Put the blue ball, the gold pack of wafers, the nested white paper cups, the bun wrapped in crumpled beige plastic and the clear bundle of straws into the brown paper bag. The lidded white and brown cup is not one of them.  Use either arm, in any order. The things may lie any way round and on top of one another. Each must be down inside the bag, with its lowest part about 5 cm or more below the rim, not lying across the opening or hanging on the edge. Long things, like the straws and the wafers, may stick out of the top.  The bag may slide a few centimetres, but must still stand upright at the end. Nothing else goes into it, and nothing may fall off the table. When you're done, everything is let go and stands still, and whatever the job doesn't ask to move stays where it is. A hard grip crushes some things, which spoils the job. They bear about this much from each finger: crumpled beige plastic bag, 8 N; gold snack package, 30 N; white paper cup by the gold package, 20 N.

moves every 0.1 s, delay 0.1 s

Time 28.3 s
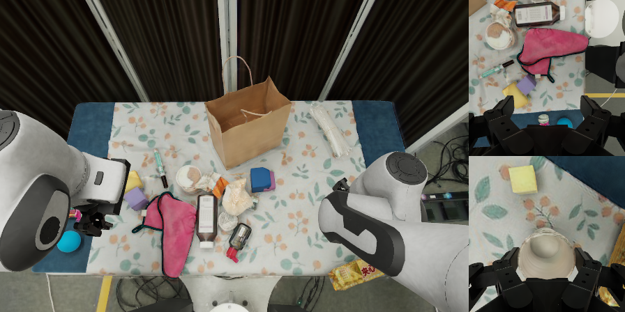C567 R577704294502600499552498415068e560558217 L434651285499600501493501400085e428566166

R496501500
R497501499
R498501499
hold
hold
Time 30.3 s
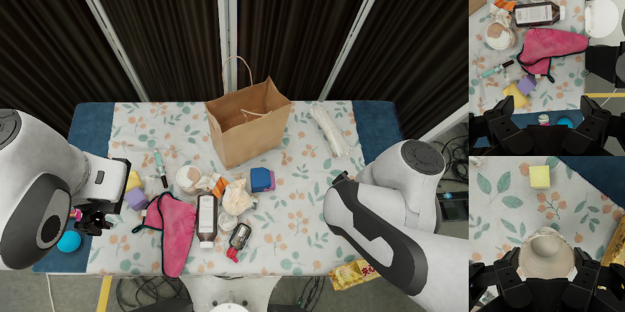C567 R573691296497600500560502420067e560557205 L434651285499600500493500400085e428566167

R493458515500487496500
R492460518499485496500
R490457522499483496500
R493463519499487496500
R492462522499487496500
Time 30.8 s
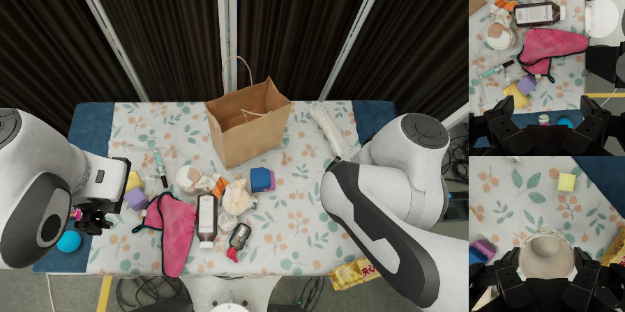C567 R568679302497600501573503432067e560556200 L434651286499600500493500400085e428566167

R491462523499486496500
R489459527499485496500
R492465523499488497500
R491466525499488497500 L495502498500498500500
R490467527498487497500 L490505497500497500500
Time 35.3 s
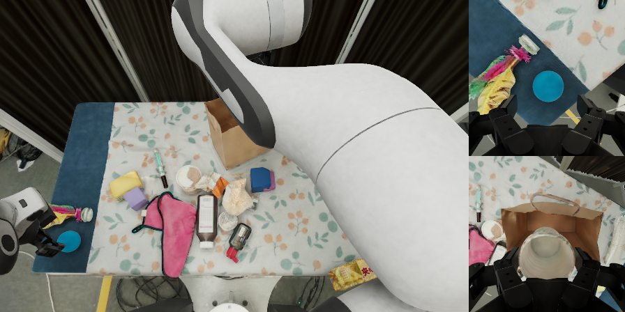C567 R504636353498600499588502547067e542567239 L376696274499600499571499429077e425556202

R507490504 L497501500
R507493502
R507497501
R505500501
R502502500
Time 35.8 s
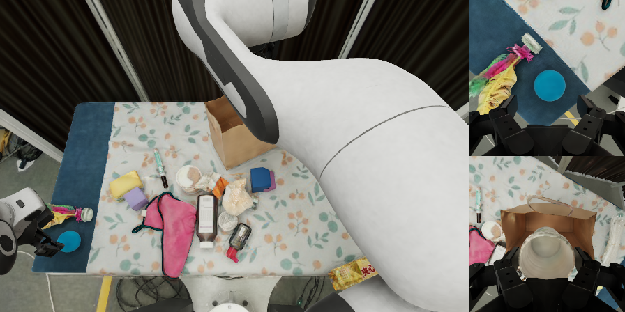C567 R506633354499600500588501547067e542568239 L375696274500600500572500431077e424556202

R500502499
hold
hold
hold
hold
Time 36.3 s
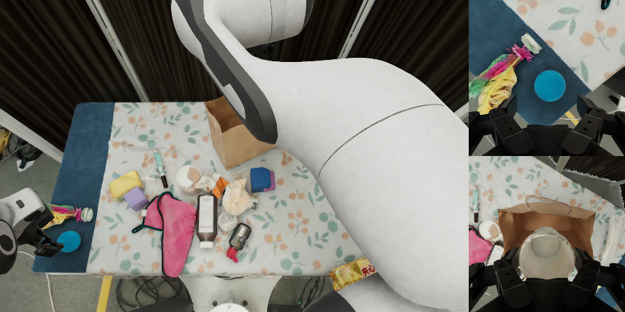C567 R506634354500600499588500547067e542568240 L375697274500600500572500430077e424556202

hold
R501508497
R501518495
R501532495 L501501499500497500500
R500545496 L501503499500494500500
R500539497 L501503499500494501500
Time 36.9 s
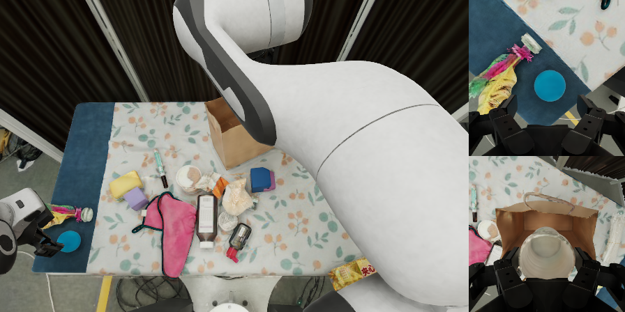C567 R506638353500600499589500546067e542568240 L375697274500600500572500430077e424556203

R500542498 L502506499500491501500
R500543499 L503508499500488501500
R500540500 L505509498499488501500
R501544499 L506511498499487500500
R501547499 L507512498499486500500
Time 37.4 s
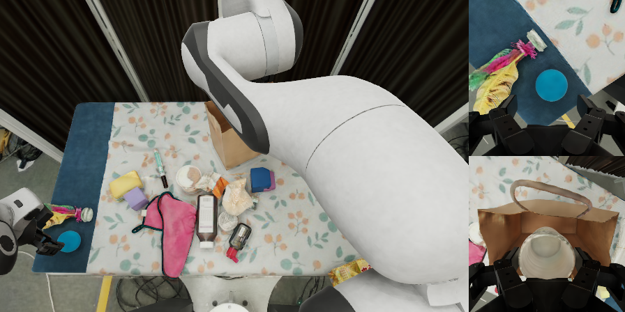C567 R506653353501600498589500546067e541569241 L374698273500600500578500438077e424556204

R501543500 L507512498500487500500
R501546500 L506514498500487501500
R501547500 L507516497500486501500
R501543500 L507516497500487500500
R501545500 L507519497500489500500
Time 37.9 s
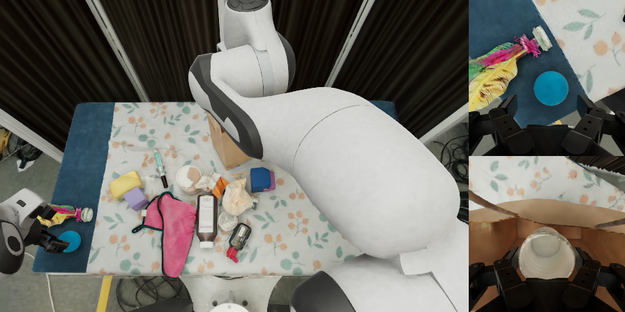C567 R506669353500600498589500547067e540571244 L374702273500600500587500450077e422557209

R502546500 L506522498499491500500
R502542500 L506522499499492500500
R502543500 L507524499499494500500
R502544501 L507526500499496500500
R502538501 L507524501
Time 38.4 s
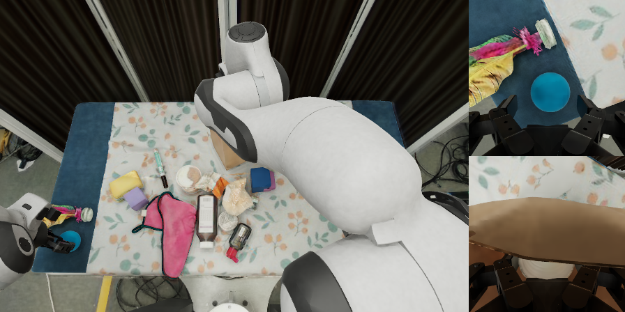C567 R506685352500600498588501547067e539575249 L374709272500600500591500458077e419558216

R502532501 L507522502
R502520501 L507515503
R502510501 L506508504
R502503501502501500512 L506502505500501501473
R503500501502501500512 L505499506501501501473
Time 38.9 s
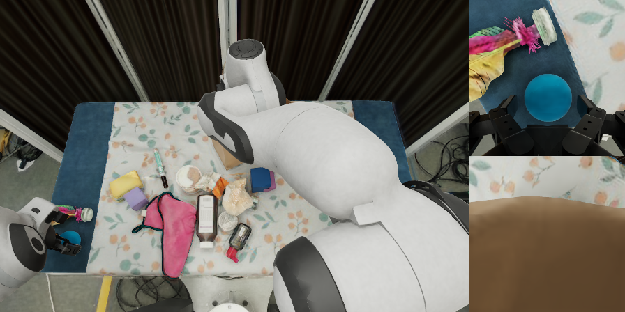C567 R505694353500600498588501547068e538578252 L374715271500600499592499460076e416560224

R503500500502501500510 L505498506501501501475
R503500498 L506499506501501500491
R502500497 L506499505
R501499496 L505499503
R500498497 L503499501
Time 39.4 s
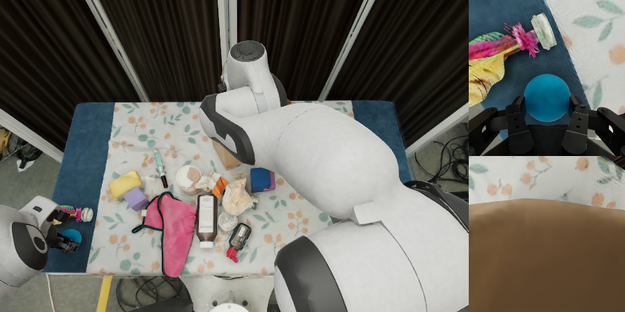C567 R506695353500600500589500546079e538578252 L375715272500600500591500459050e416560224

R500497498
R500498499
hold
hold
hold
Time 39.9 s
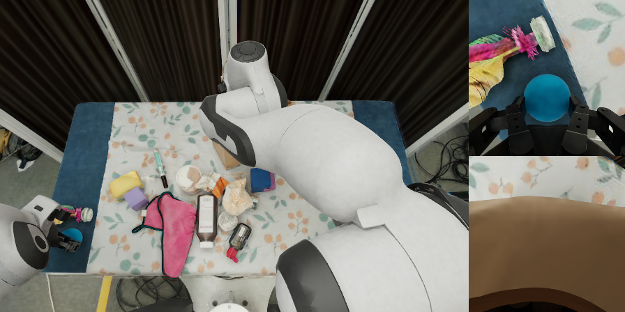C567 R506694353500600500589500546079e538577251 L376715273500600500591500459050e416560224

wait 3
R500492501 L500492499
R500484501 L501485499
R500467501 L503471501500497500500
R500452500 L505457501499493500500
R500436499 L515444506500489500500
R500425498 L522436511500486501500
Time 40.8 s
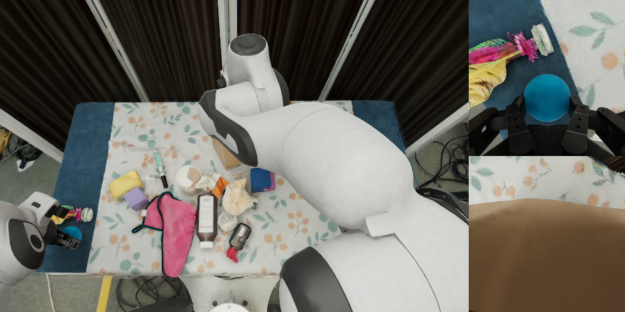C567 R506687353500600501589499546079e539575249 L377710274501600499593499463050e419558218

R500422498 L534435517500486502500
R500424498 L542439520500486502500
R500437499 L547446523499488503500
R500449499 L551452525499488502500
R501465500499500501500 L548461525499490501500
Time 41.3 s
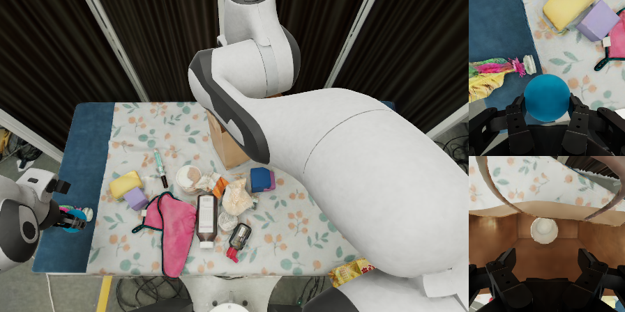C567 R506659353500600502589499546079e542568240 L392689283501600501598499478050e431557197

R501477501501500502500 L543468524499491501500
R502483501502500503500 L537473522498492500500
R501489499 L524481515498493500500
R506487499503500503500 L524481515498493500500
R511485498505499504500 L526480516498493500500
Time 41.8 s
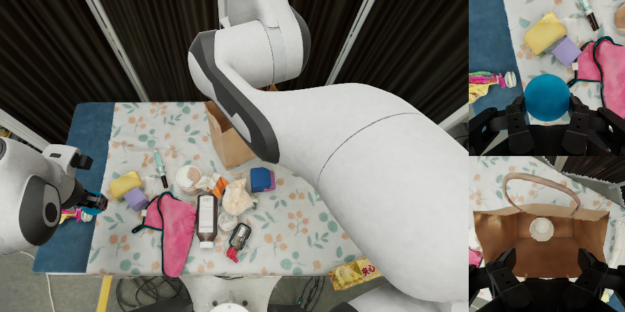C567 R508651354499600505590499545079e543566237 L408679292500600501599500486050e435558191

R516483498507499505500 L532478519498493500500
R514486495505499505500 L525481515499494500500
R522488493505498505500 L526481517499494500500
R528491493505498506500 L527481518498493500500
R536493495506497506500 L532479520498492500500
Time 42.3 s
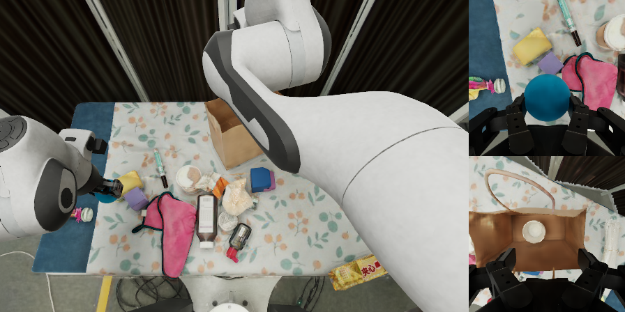C567 R514646355497599513591497542079e546564232 L418673298500600502600500492050e436558192

R528496494505497506500 L525483517498494501500
R530500493504497507500 L527484519498494501500
R531504492504498507500 L528485520497493500500
R536507493504498507500 L532484523497492500500
R529506494503498506500 L524488520497494500500
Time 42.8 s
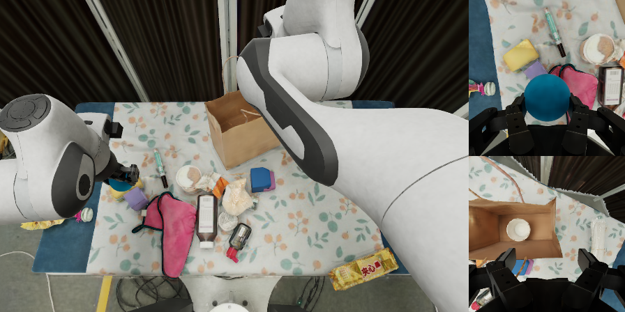C567 R528645354495598519591496542079e550561226 L430666304500600503600500498050e437558192

R530509493503498506500 L526488522497493500500
R530511493504498506500 L528487524497492499500
R533515493504498506500 L532485526496491499500
R526512494503498505500 L525488522496493499500
R527514493503498505500 L527488523496493500500
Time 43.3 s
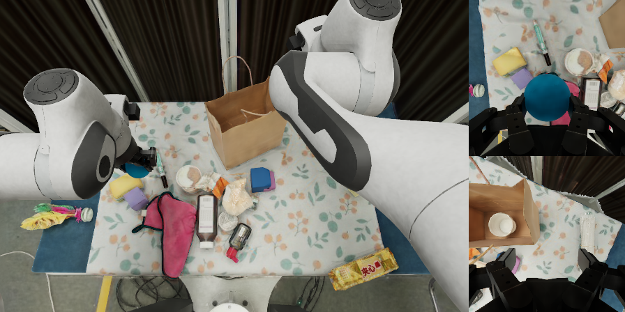C567 R542650353493597523591497541079e553560223 L441660311500600503600500504050e438557196

R527516494504498506500 L528488525497492500500
R531520494504498506500 L532486527497491500500
R525516494503498505500 L525489523497493500500
R526518494503498504500 L526488524497492500500
R525520496504498505500 L526487525497491500500
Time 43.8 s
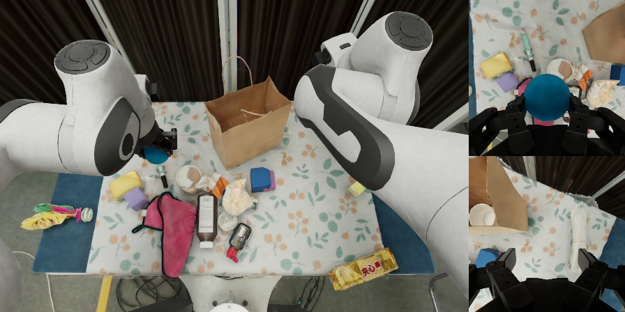C567 R554658351491596526592498540079e555560223 L453655318501600502599499510050e438557202

R528525496505498505500 L529485528497490501500
R523521497504498504500 L522489524497492501500
R525525498503499504500 L524489525497492502500
R525528500503499504500 L524489527497492502500
R528533501504499504500 L527488530497491503500
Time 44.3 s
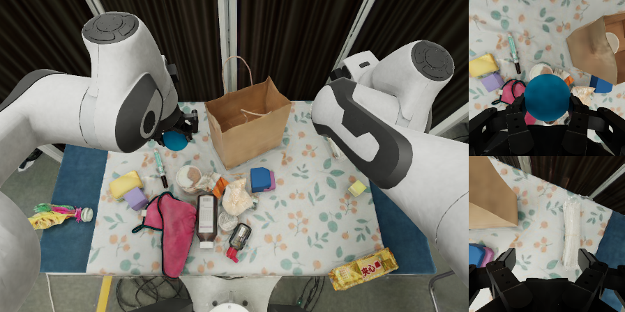C567 R564665348488595530592499540079e557560223 L465650324503600502598497519050e438557209

R523528503504499503500 L518491526498492504500
R524532502504499503500 L519491529498492504500
R524533502504499503500 L520491530498491504500
R526537502505499503500 L524490533498490504500
R521530503504499502500 L518492528498492505500
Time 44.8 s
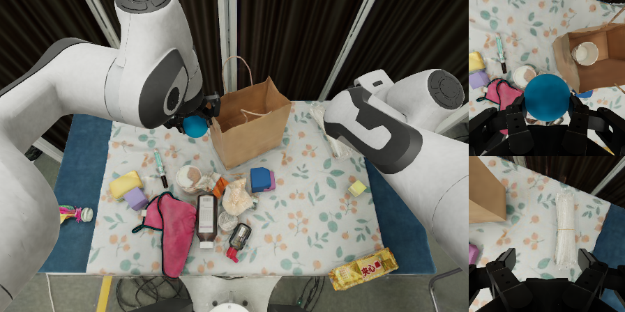C567 R573676347486593533592500540079e558561228 L477645331504600501596496527050e438558218

R521533503504499502500 L520493530498492505500
R520535504505499502500 L522493532498492505500
R522539503506499503500 L526492535498491504500
R518532503504499502500 L518494531499492504500
R517532504504499502500 L520495533499492504500
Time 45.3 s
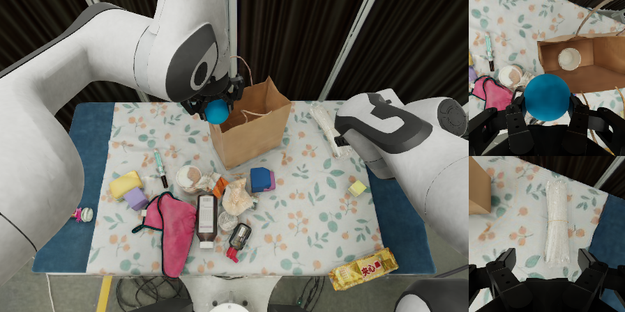C567 R582688345484591537592500539079e560564235 L490641338504600500594496534050e438560229

R513529507505499502500 L518496533499492505500
R511527510506499502500 L519496532499492505500
R511525511506499502500 L518496531499492505500
R509521513506500502500 L514498529500493504500
R507517514505500502500 L508499527500493504500
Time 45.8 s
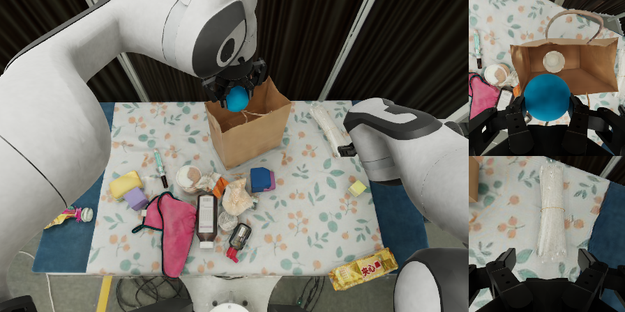C567 R586698343482590540592501539079e563568240 L501639344504600499592497539050e440564239

R505513514505500501500 L503500525500494505500
R503510514505499501500 L499500522500494505500
R502509514505499501500 L498500521500495505500
R502508513505499501500 L497501520501495505500
R503508513504500501500 L496501519501495506500
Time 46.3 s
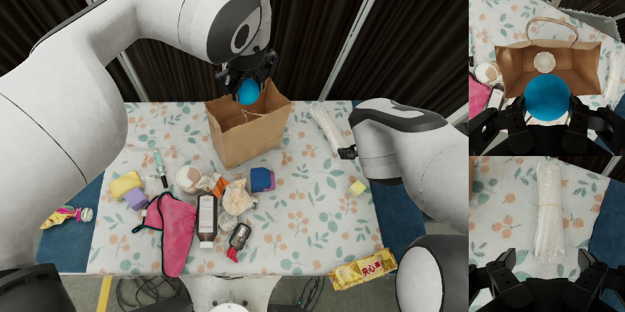C567 R587702343481589542592501539079e565570243 L506638348505600499591496542050e441568245

R504509513504500501500 L496501519501495506500
R504508513504500501500 L495501517501495506500
R503507513504500501500 L492502516501495505500
R503505512503500500500 L489503515501496505500
R502504512503499500500 L487503515501496505500
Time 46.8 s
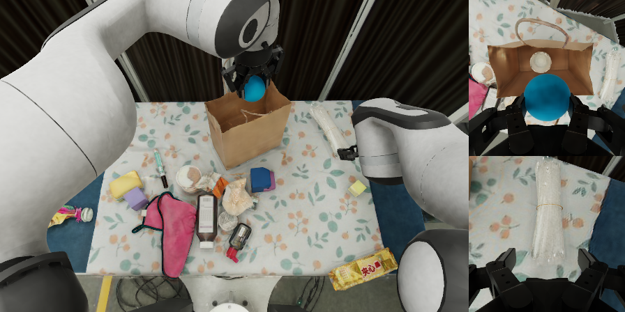C567 R588704344481588544592501539079e566571244 L509637349505600499590496543050e443570248

R502503512503499500500 L486503514501496506500
R502503512503499500500 L486503514501496506500
R502504510 L489503512501497505500
R502504507 L494502509501498503500
R501503504 L498502505
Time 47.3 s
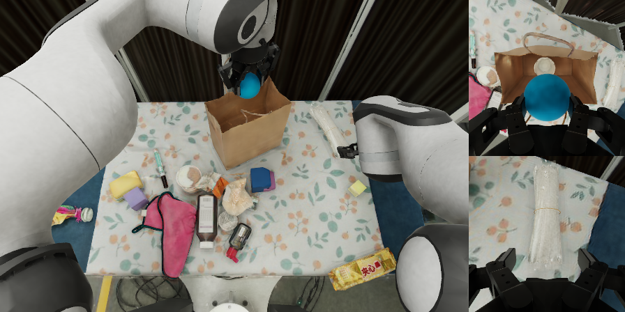C567 R588704346480587545592500540079e567572245 L506638352501600499589500546050e443571250

hold
hold
R499497499 L499498498
R499497498 L498498498
R499497498 L498498498
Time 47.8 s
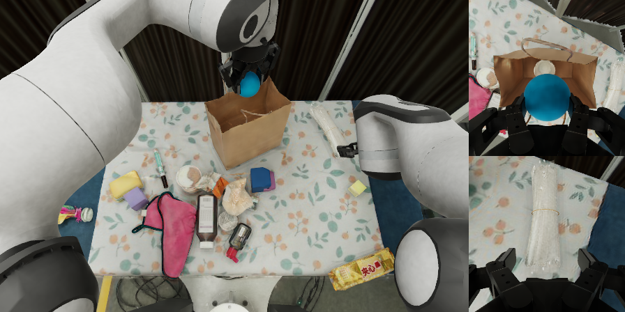C567 R588705347480587546592500540079e567573247 L506639353500600500589500546050e443572251

R500497498 L498499498
R500497498 L498499498
R500497498 L498499498
R499497498 L498499498
R499498498 L498499498
R499498497 L498499498
R499499497 L498499498
R499500497 L498500498
R499500497 L499501498
R499501498 L499502498
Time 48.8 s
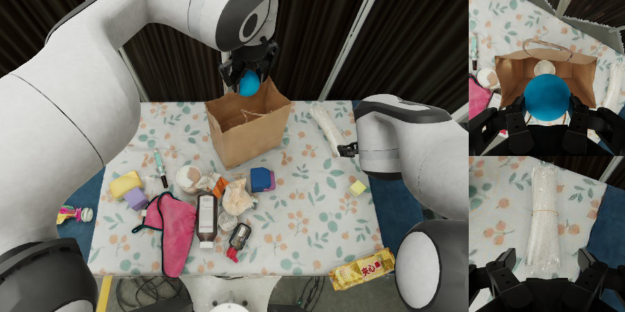C567 R588704347481587546592500540079e567572246 L506638353500600500589500546050e443572251

L499502498
hold
hold
hold
hold
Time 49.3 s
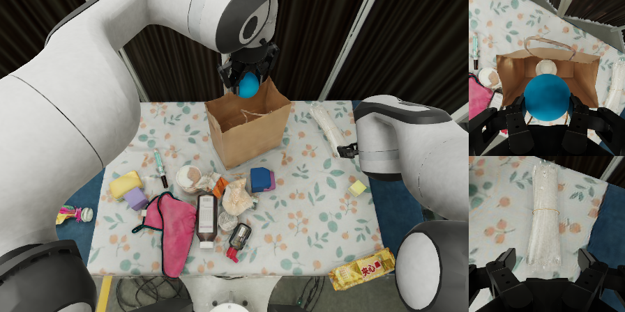C567 R588705346481587546592500540079e567572246 L506638353499600500589501546050e443571250

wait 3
L499509500
L496517499
L496530498
L496540497
L497547497
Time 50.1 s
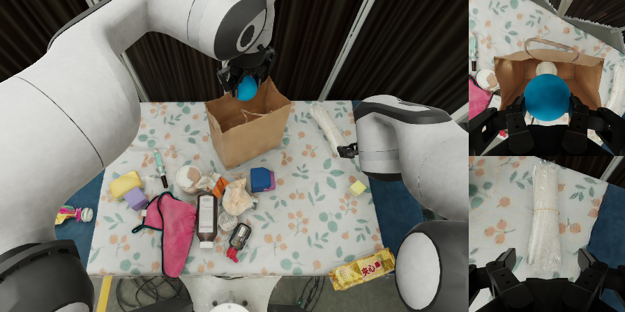C567 R588705346480587546592500540079e567572246 L505643353499600500588500547050e443571250

L499550497
L500541498
L502541500
L503542502
L504538504
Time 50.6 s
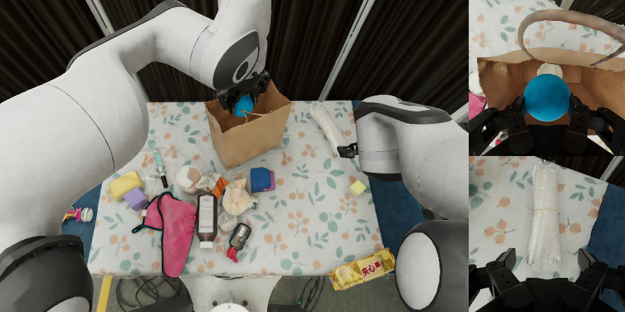C567 R588705346480587546592500540079e567572246 L503659351499600500589500546050e442571251

L505544505
L506547505
L506543506
L507546506
L507548506
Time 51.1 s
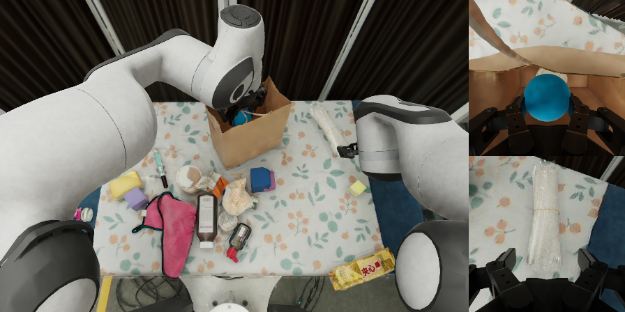C567 R588705346480587546592500540079e567572246 L502674351501600499589500546050e442573254

L507542506
L508543506
L508543506
L508537506
L508532506
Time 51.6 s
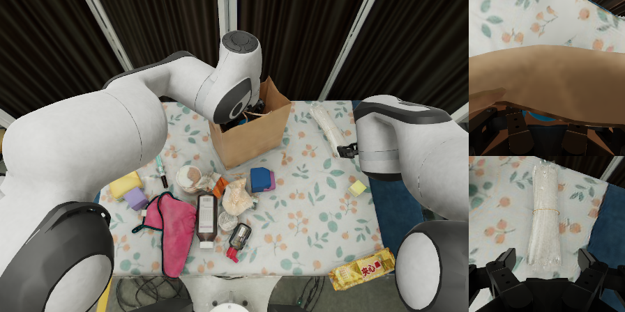C567 R588705346480587546592500540079e567572246 L502688351501600499589500545050e443577258

L507522506
L507513506
L507507506501499501519
L507505506501499501519
L507505506501499501517
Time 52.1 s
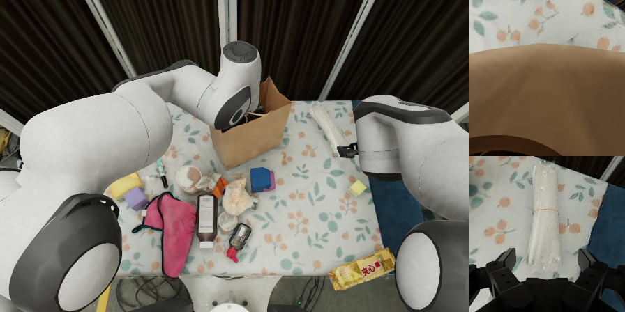C567 R588704347480587546592500540079e567572246 L503693351501600499589500545058e444580261

L506505505500499501505
L506505505
L504504505
L501503505
L499501503
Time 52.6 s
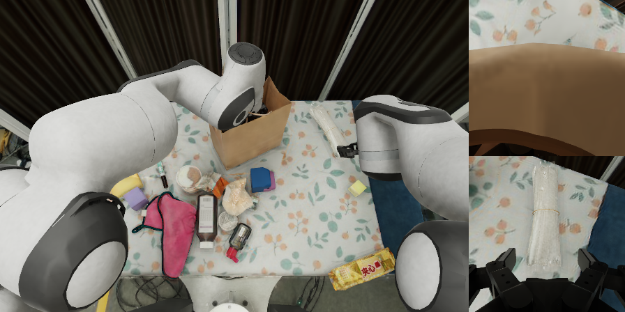C567 R588704347480587546592500540079e567572246 L504695352500600500589500546069e445581261

L498499500
L498498498
L499497497
L499489497
L500480497
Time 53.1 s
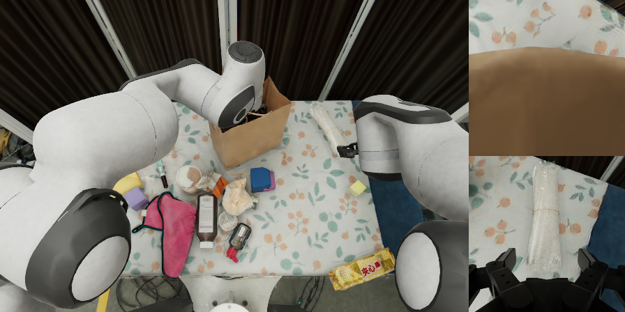C567 R588704347480587546592500540079e567572246 L504695353500600499588500547069e445582262

L500464497
L500450496
L500433494
L501422492
L502417491
